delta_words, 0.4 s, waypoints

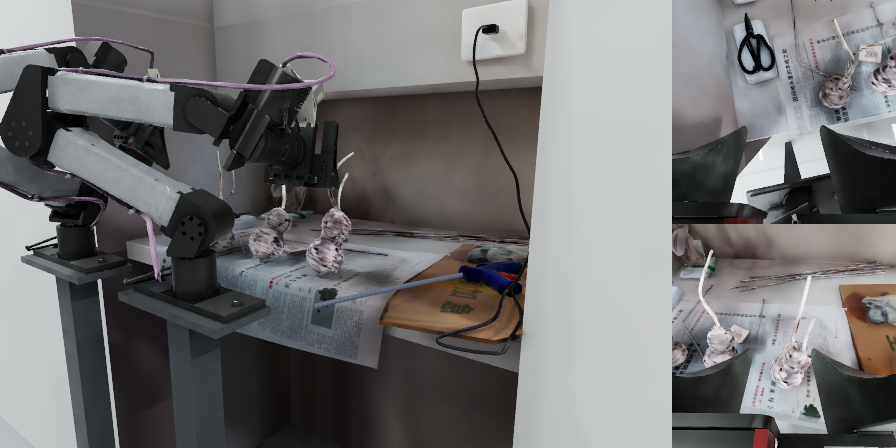R -33 88 782, 45 18 88, 89 3 -46, 69. L -375 71 1000, 60 59 53, 66 0 -75, 86. Camera 258, 0 20 98, 100 0 0

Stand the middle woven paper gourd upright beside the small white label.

R left 32 up 32 away 31 tipnear 14 cw 9 tipleft 8 open 1 L right 0 tipaway 0 open 1
